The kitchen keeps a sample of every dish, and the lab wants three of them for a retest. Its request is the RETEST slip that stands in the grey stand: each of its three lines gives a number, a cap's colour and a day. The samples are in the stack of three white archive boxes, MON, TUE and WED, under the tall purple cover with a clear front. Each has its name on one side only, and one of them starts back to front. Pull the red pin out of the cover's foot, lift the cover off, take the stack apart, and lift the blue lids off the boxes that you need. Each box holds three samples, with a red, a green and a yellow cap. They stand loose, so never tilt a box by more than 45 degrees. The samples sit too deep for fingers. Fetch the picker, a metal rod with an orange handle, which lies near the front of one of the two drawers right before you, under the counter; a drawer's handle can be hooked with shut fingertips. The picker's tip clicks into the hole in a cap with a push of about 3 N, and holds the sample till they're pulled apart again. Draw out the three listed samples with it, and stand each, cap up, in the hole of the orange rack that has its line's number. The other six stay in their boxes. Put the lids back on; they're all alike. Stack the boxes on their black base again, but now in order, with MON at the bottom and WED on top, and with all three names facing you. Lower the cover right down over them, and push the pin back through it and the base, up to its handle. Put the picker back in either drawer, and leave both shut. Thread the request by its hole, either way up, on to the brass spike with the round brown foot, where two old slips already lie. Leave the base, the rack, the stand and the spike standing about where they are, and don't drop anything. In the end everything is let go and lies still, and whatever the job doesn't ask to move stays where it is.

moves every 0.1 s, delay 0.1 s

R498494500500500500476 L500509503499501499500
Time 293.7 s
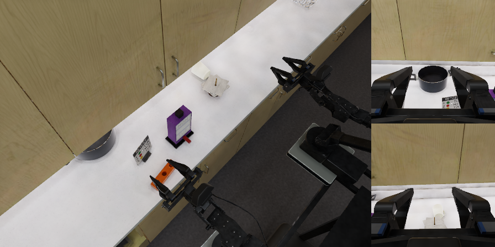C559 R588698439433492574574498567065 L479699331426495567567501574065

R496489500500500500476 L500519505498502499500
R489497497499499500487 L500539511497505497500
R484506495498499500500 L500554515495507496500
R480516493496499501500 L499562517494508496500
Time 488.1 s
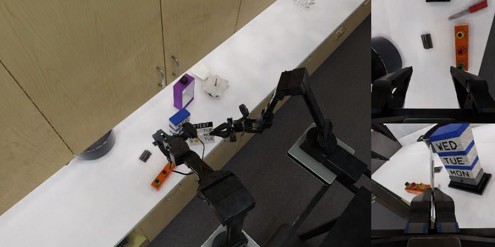C559 R533775409402521504516556581001 L478764376469586541563550441064

R547503575467537497499 L501501494535498506500
R539503580468538501499 L499502492535496501500
R527504584472536506499 L501503493535498492500
R518504585475535510499 L502504493535500485500
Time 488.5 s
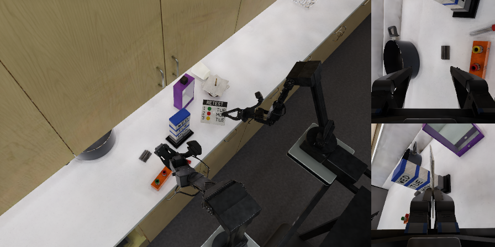C559 R546775437412528537542583537001 L478763374465560572564571471064

R509503587479532515499 L504507492535504475500
R506505586481530517499 L506508492535507468500
R505506585483527520499 L507508491534512461500
R506507583484525521499 L508508491533515457500
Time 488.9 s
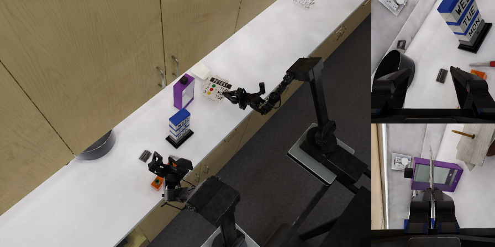C559 R547774467425522562528596500001 L478764372487533594586550495064

R505514560490518515499 L506504493529518460500
R506521538495511508499 L506503493526520464500
R504518517498505503499 L505503494521520471500
R504511508 L504503495518519476500
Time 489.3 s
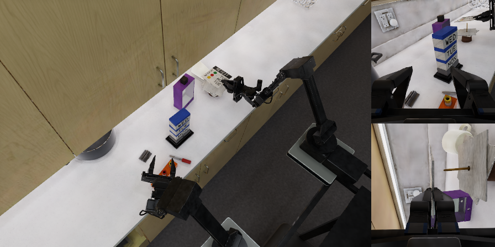C559 R548778482432517572512599488001 L479764369515501599598510485064

R504506504 L503503496510512486500
R505505504 L503503497505506494500
R505505503 L501503498501502498500
R505505503 L501503498
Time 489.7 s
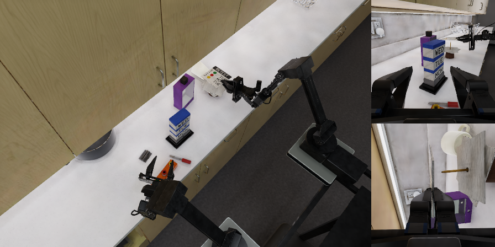C559 R548778483433517572511599488001 L480764369525490596597501475064

R504504503 L501503498
R502503502 L500503499
L500503499
hold
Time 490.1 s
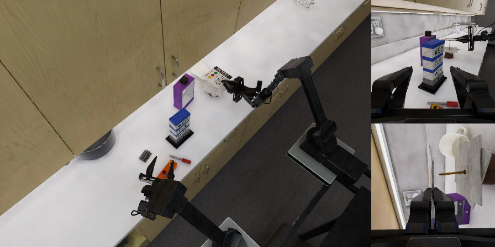C559 R549780483433517572512598487001 L480765369525490596597500475064

hold
hold
hold
R501503503
R502507505
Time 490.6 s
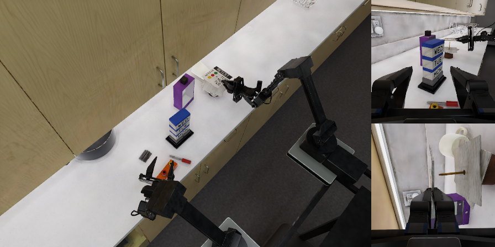C559 R549780484433517572512598487001 L480765368525490596597500475064

R502505504
R501502502
hold
hold
